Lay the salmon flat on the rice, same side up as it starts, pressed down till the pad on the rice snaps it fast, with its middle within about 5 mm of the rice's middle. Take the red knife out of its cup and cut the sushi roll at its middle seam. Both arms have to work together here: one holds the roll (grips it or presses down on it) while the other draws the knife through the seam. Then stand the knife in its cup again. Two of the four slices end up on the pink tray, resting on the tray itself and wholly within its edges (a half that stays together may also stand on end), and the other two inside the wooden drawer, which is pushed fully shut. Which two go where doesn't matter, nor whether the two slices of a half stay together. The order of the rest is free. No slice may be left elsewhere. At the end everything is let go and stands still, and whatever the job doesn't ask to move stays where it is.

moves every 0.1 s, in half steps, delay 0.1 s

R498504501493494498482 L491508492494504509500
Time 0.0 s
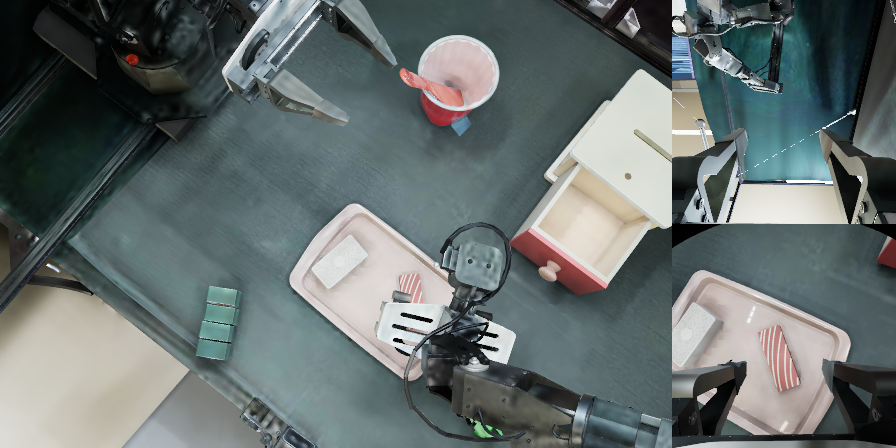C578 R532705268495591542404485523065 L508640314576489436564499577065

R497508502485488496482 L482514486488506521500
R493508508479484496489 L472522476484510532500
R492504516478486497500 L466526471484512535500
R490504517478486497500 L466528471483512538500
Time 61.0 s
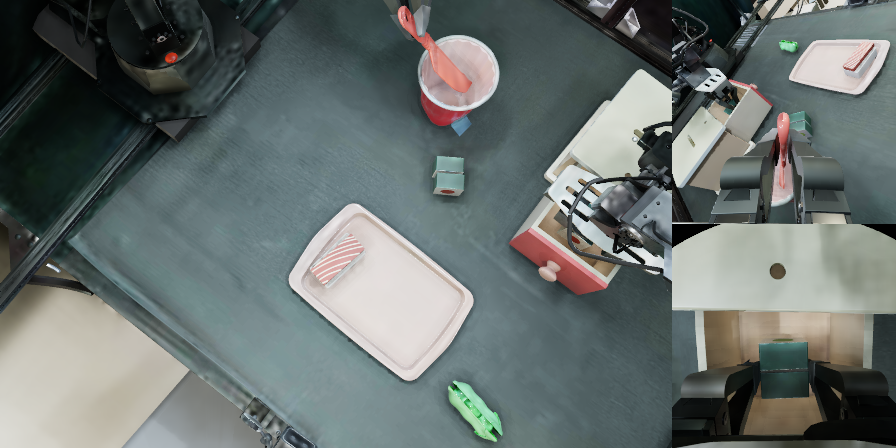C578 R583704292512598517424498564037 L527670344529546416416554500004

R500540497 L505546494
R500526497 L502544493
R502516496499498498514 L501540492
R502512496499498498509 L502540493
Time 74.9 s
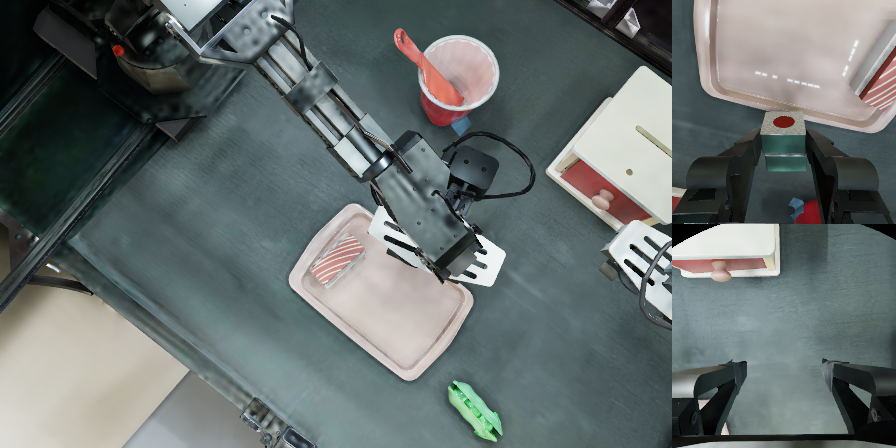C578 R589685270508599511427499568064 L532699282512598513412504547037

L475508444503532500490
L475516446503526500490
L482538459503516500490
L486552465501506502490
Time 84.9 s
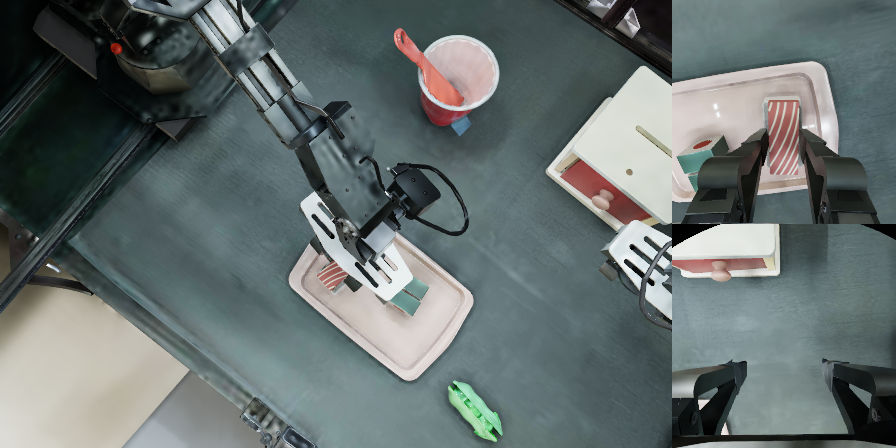C578 R589685270508599511427499568064 L506705280496599490435505576026

L490516510
L490512510
L492512509
L492510509502500503526
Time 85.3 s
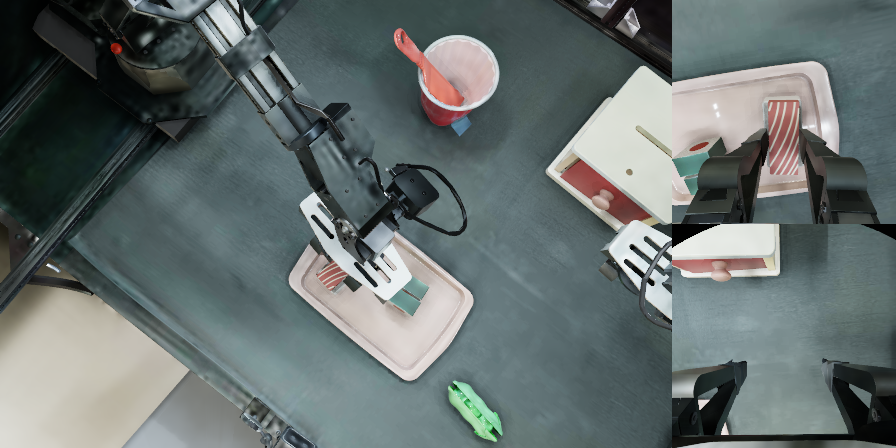C578 R589685270508599511427499568064 L506705280496599490435505576026

L492510509502500503526
L492510509502500503518
L492510509
L492510509
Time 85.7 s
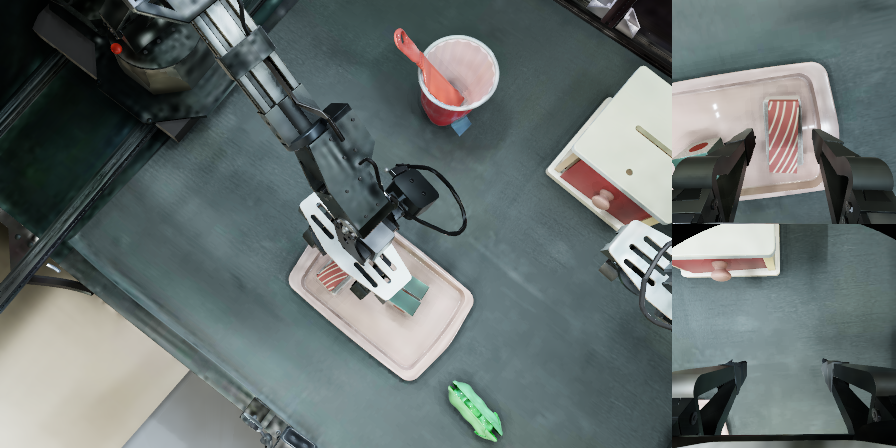C578 R589685270508599511427499568064 L506705280496599490435505576051

L492510509
L493508508
L493482508503502500513
L492458509504500502513
L494430509501500502507
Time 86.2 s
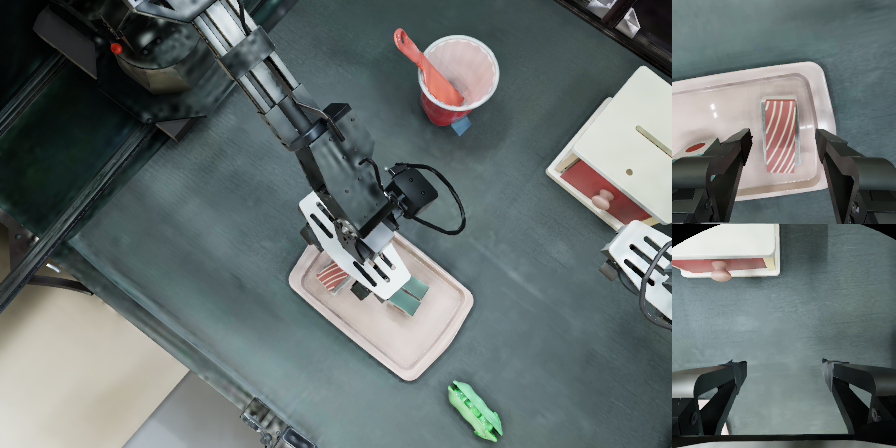C578 R589685270508599511427499568064 L505704281494600492435503576063

L498414507
L490420533
L481430559
L481452564
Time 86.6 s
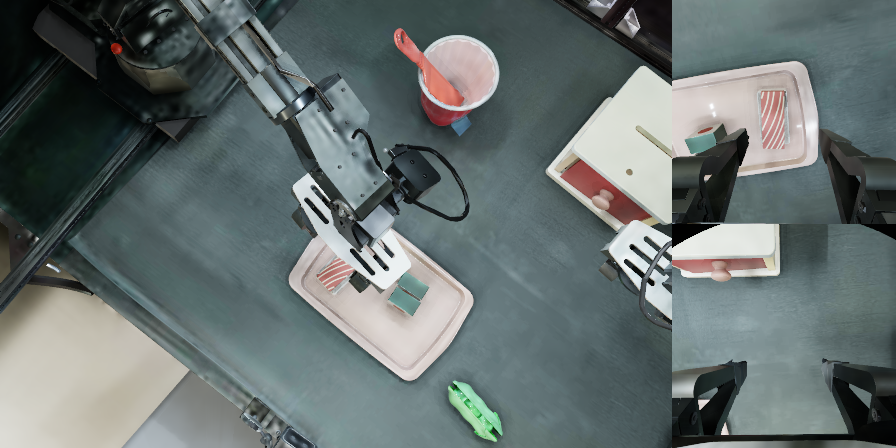C578 R589685270508599511427499568064 L504690285495599491435504576063

L481474559
L484488545
L485490536
L487494530
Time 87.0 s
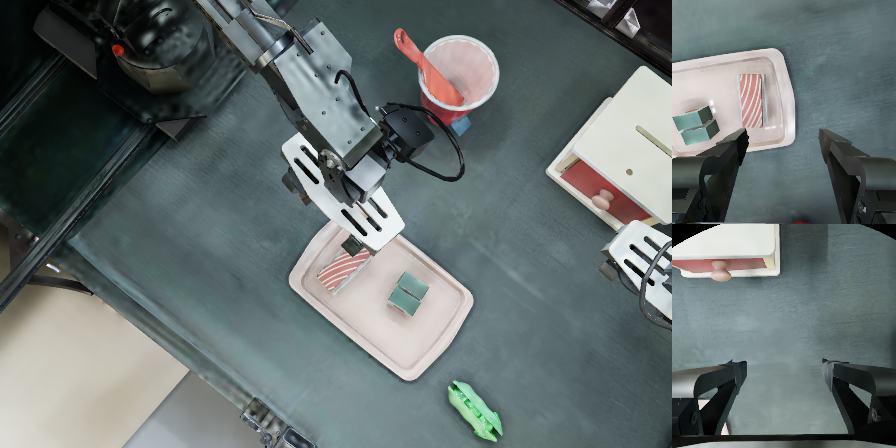C578 R589685270508599511427499568064 L502686293495599490435504575063

L488496527
L489498526
L488498524
L491498524
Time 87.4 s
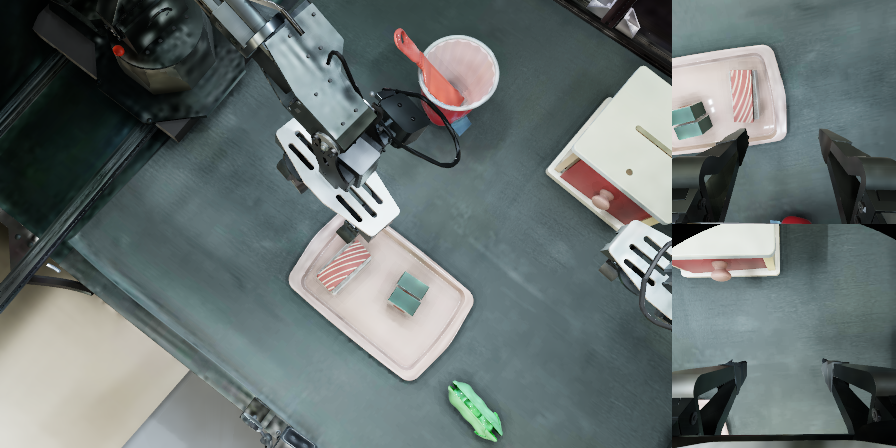C578 R589685270508599511427499568064 L500685295495599490435504575063

L491498522
L493500518
L492504513
L493504510
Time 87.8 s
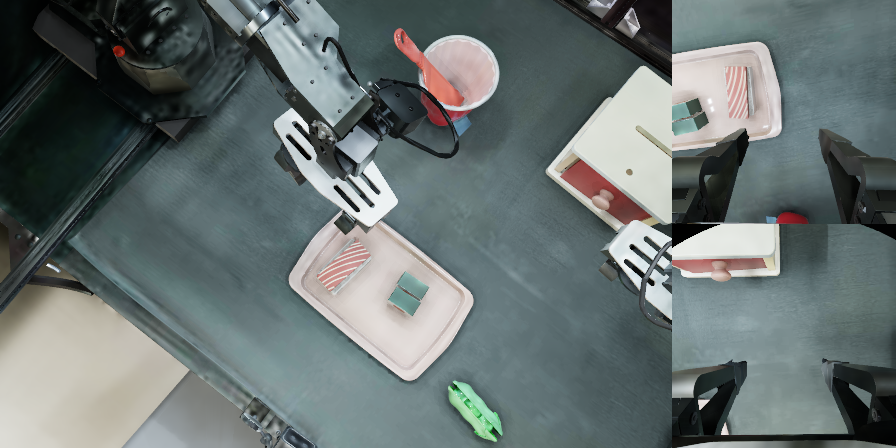C578 R589685270508599511427499568064 L500684297496599490435504575063

L494504509
L494506509
L496504508
L494504509
L494506509
L494506509
L496506508
L496506508
L496506508
L496506508
L496504508
L496504508
L496502505
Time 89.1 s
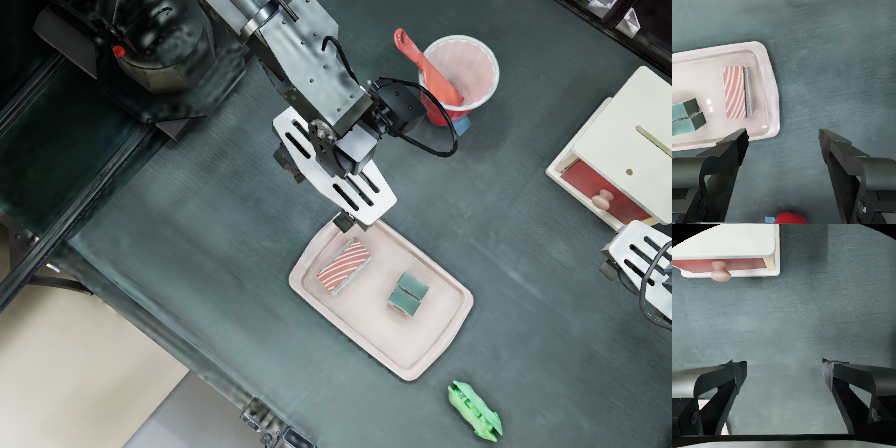C578 R589685270508599511427499568064 L500684298495599491435504576063

L496502505
L496504505
L496502505
L498502504
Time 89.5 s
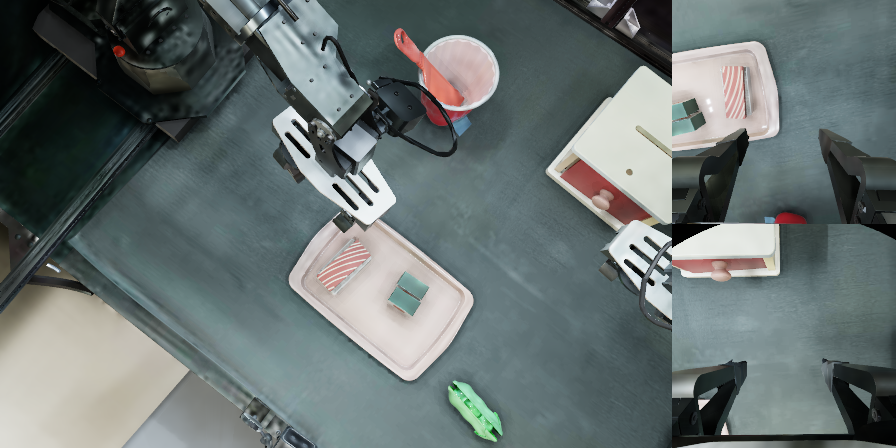C578 R589685270508599511427499568064 L500684298495599491435504576064

L496502505
L496504505
L498502504
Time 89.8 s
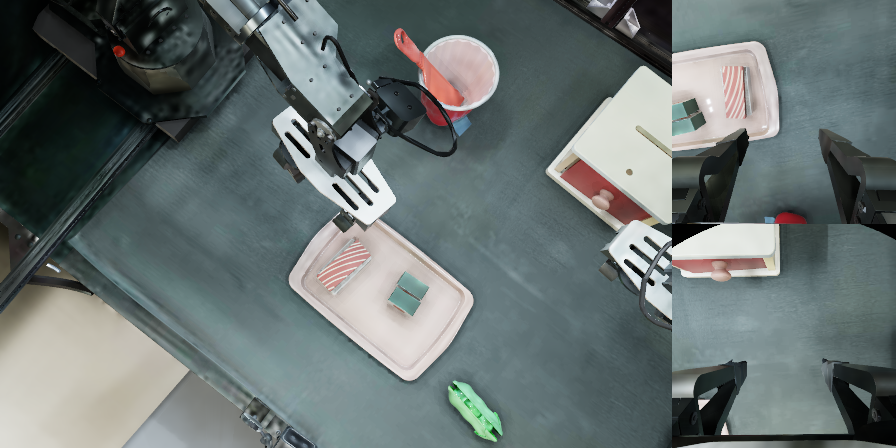C578 R589685270508599511427499568064 L500684298495599491435504576063

done
